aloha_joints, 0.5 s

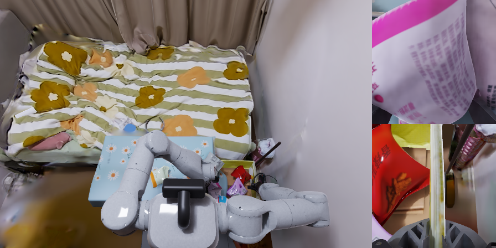R joints -56 -14 -12 -87 94 -4 -11, 265 -435 -60, 42 0 -91, -1 -100 -1, 8. L joints 5 -101 44 -89 -105 41 17, 239 -107 20, 1 -7 -100, -100 -4 0, 61. Camera -102 -13 1311, 50 1 -86, 2 -100 0
[0.095, -1.755, 0.773, -1.546, -1.834, 0.713, 0.305, 0.78, -0.972, -0.250, -0.209, -1.516, 1.634, -0.072, -0.186, 0.10]

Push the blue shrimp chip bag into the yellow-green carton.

[0.131, -1.838, 0.751, -1.433, -1.847, 0.750, 0.277, 0.79, -0.972, -0.250, -0.209, -1.516, 1.634, -0.072, -0.186, 0.00]
